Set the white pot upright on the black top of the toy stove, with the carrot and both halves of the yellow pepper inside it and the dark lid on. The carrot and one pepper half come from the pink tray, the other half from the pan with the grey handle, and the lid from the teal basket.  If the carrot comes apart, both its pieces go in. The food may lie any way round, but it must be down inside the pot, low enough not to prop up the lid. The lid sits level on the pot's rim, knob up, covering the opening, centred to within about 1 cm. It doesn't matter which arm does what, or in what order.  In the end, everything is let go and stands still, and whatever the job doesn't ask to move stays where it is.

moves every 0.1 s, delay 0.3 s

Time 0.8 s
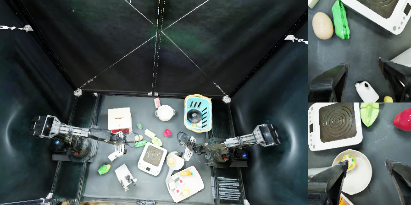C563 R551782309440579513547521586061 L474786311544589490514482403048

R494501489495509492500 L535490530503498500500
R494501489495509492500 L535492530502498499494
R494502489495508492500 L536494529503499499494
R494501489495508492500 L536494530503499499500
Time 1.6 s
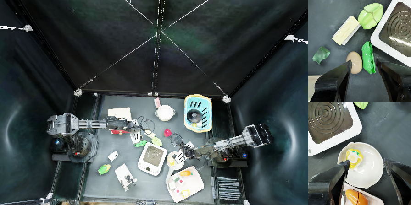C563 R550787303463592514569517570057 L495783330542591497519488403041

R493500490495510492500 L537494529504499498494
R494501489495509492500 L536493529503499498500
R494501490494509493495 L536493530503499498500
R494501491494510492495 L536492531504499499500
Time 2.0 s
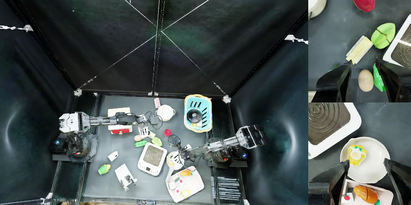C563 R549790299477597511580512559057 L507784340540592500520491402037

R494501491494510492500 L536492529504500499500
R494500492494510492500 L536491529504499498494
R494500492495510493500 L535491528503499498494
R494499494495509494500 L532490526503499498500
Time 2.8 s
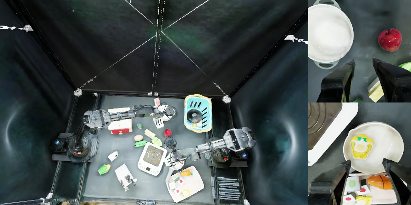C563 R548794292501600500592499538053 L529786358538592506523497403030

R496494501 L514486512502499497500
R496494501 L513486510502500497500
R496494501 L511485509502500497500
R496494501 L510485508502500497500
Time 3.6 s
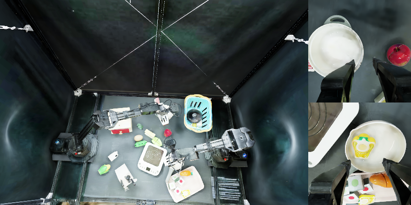C563 R547794292502600499593499536053 L537787364537593508524499403030

L505485505501500497500
L505484503502500496500
L505484502502500496500
L505485502502500497500
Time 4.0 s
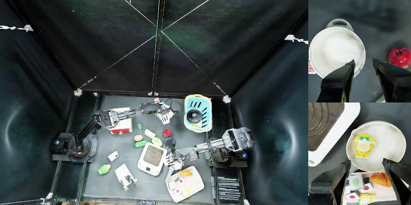C563 R546793292501600499593499536053 L538787366537593509525499403030

L504485501501500497500
L504485501501500497500
L503488500
L503488500
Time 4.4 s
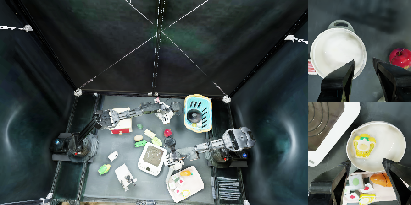C563 R546793292501600499593500536053 L538787366537592509525500403030

L502491500
L501495500
L501497500
L500499499
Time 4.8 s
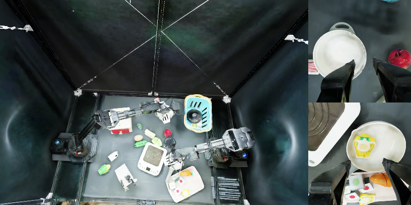C563 R546793292501600499593500536053 L539785366539592510525500403030

hold
hold
hold
hold
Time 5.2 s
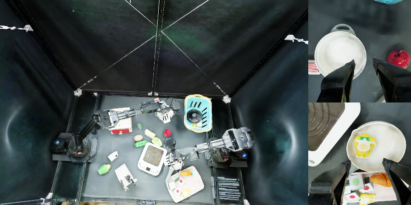C563 R546793292501600499593500536053 L539784366540591510525500403030

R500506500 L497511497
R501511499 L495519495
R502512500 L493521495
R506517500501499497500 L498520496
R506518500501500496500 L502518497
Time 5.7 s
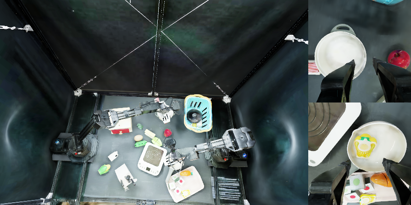C563 R546793292500600499593501536053 L539785366540591510525500403030

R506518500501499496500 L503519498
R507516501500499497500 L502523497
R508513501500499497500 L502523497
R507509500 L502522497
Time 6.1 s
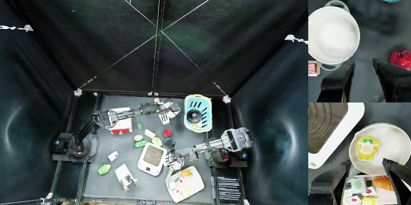C563 R545796292499600499593501536053 L539788366541590511525500403030

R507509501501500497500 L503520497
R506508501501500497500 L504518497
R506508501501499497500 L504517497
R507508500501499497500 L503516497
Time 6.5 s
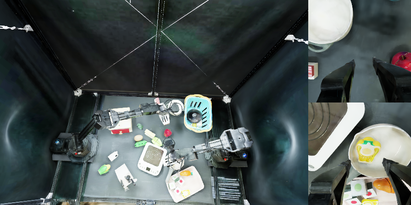C563 R545797292499600499593501536053 L539791367541591511525500403030

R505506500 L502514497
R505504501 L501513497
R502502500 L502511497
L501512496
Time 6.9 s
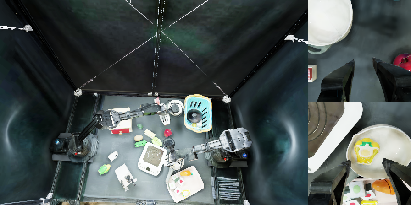C563 R546799292501600499593499536053 L540793367541591511526500403030

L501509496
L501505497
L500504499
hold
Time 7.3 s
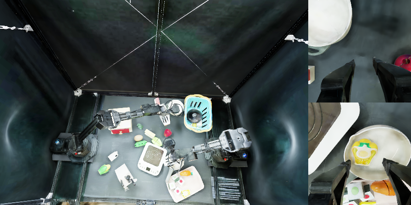C563 R547799292502600500593498536053 L541795366540591510525500403030

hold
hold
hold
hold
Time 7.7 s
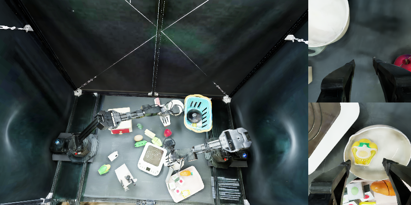C563 R547800292502600500593498536053 L541796366540591510525500403030

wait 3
R500504500 L502489503500506497500
R499509499 L506478505500511493500
R499513499500501500500 L510471509501514490500
R499513499 L512465517501514488500
R499508500 L515468522501514487500
R500504500 L518475524500514487500
L512487516499509492500
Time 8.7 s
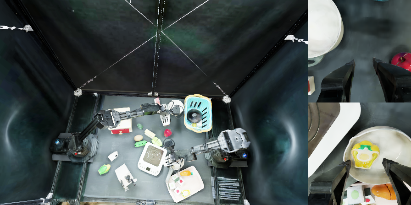C563 R547803292502600500593498536053 L543793366546589504510499400030

R502501501 L510496514499508495500
R503502501 L511497512499509495500
R503502501 L511497513499508494500
R502501500 L507498512499505496500
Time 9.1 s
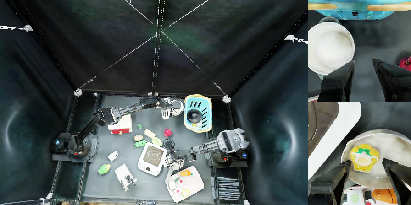C563 R547804292502600500593498536053 L549786372557582497494500400030

R503501501 L503499509500502498500
R504502501 L500498505
R502501502499501501493 L499498502
R500499501499501501493 L499499502
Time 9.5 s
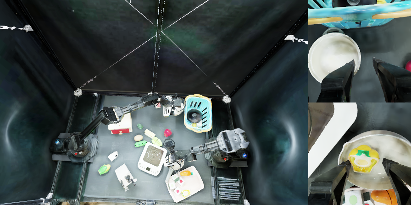C563 R548805292502600500593498536053 L553785375560579491486500401030

R499498501499501501486 L499497502
R499497501500501501486 L499498501
R499497501500500501486 L499498502
R499497501500500501486
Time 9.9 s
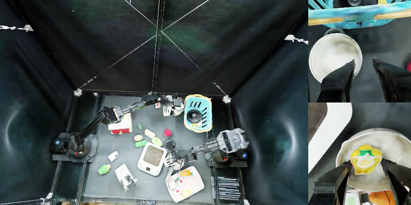C563 R549806292502600500593498536044 L553785376561579491485500401030

R499497501500501501486 L499498502
R499498501500501500486 L499499502
R499499500500500500493
R499499500500500500493
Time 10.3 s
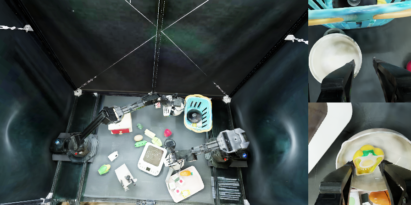C563 R549806292502600500593498536036 L553785376561579491485500401030

R499497500500500500493
R499494500
R498492500
R497492500
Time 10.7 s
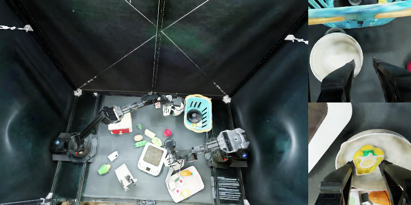C563 R549806292502600500593498536036 L552785376561579491485500401030

R496492500
R495491500
R495493500
R495495500
